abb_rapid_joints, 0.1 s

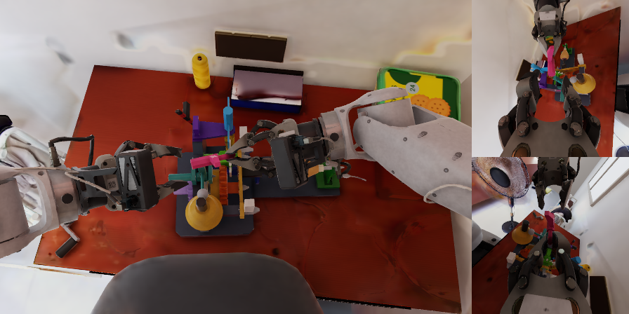R joints 64 -61 -67 -100 -27 -34 -59, 380 -16 318, -13 97 -21, 87 21 44, 8. L joints -84 -23 56 -131 8 -24 -8, 352 66 337, 38 -83 -41, -85 -14 -50, 40. Camera 167 -24 852, 37 0 -93, 0 -100 0
T_ROB_R: MoveAbsJ [64.1,-60.8,-66.8,-100.1,-26.5,-33.8,-58.7], vmax, fine, tool0;
T_ROB_R: g_MoveTo 8.5;
T_ROB_L: MoveAbsJ [-84.1,-23.1,56.3,-130.9,7.6,-24.1,-8.3], vmax, fine, tool0;
T_ROB_L: g_MoveTo 39.8;

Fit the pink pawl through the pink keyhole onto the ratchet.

T_ROB_R: MoveAbsJ [63.1,-60.6,-68.5,-100.8,-20.5,-38.1,-57.6], vmax, fine, tool0;
T_ROB_R: g_MoveTo 0.0;
T_ROB_L: MoveAbsJ [-76.4,-25.1,55.2,-125.9,19.4,-26.8,5.1], vmax, fine, tool0;
T_ROB_L: g_MoveTo 40.3;
